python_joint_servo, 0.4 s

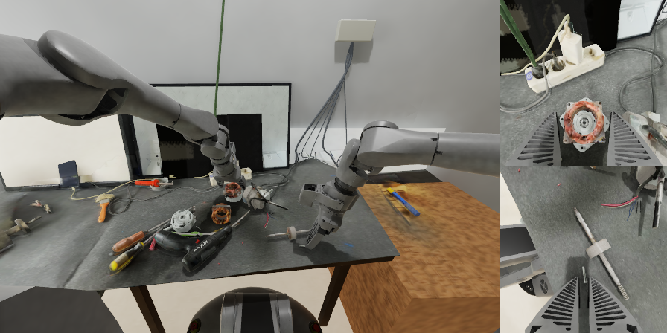R joints -6 -60 -90 -116 42 -65 39, 215 -173 26, 6 21 -98, 95 -32 -1, 15. L joints -21 18 138 -72 -148 18 26, 478 99 67, 54 -7 -84, -14 -99 0, 90. Base. Camera -243 22 563, 87 0 -48, 1 -100 1
right.servo_j([-0.112, -1.055, -1.570, -2.019, 0.736, -1.142, 0.686])
right.gripper.move(0.015)
left.servo_j([-0.362, 0.311, 2.405, -1.256, -2.585, 0.310, 0.455])
left.gripper.move(0.090)
base.move(0.000, 0.000, 0.000)

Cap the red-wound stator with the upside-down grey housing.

right.servo_j([-0.074, -1.379, -1.581, -2.122, 0.771, -0.817, 0.761])
right.gripper.move(0.054)
left.servo_j([-0.500, 0.469, 2.423, -1.575, -2.631, 0.171, 0.603])
left.gripper.move(0.098)
